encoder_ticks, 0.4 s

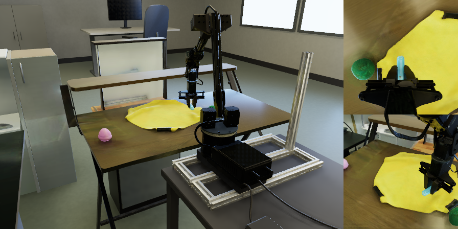R joints -20 23 14 1 52 3, 320 -118 60, -1 1 -100, 40 92 1, 14. Camera -509 419 430, 81 -44 -39, -48 -88 0
1825,2313,2203,2062,2643,2080,14

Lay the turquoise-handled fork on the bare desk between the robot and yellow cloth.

1824,2298,2208,2059,2638,2080,0
